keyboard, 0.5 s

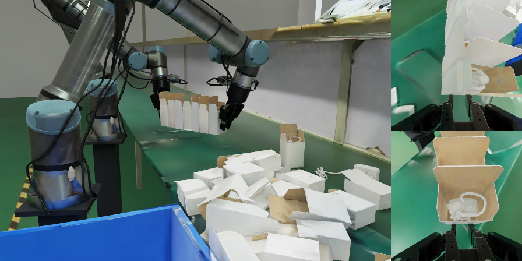R 109 279 1263, -30 93 23, 60 0 80, 26. L -136 280 1451, 11 87 -49, -56 -35 -75, 26. Camera 364, 0 23 97, 100 0 0

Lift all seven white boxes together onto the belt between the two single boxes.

R> d55 s21 e12 L> d101 w22 e12
